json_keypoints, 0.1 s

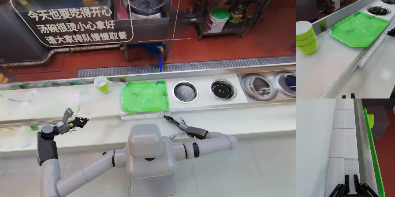R 342 -164 56, 65 76 -1, 0 1 100, 9. L 307 432 258, 49 -59 -64, -77 -64 0, 10. Camera -118 5 1322, 46 -3 -89, -10 -99 -2
{"right": {"points": [264.4, -255.6, 56.5, 342.5, -164.6, 41.1, 342.4, -164.3, 70.5]}, "left": {"points": [248.2, 502.4, 334.9, 295.4, 422.0, 257.9, 318.7, 441.5, 257.9]}}

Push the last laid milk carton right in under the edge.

{"right": {"points": [260.0, -255.3, 59.9, 338.5, -164.9, 42.8, 339.1, -164.7, 72.3]}, "left": {"points": [248.1, 502.4, 334.8, 295.4, 422.0, 257.8, 318.6, 441.4, 257.7]}}
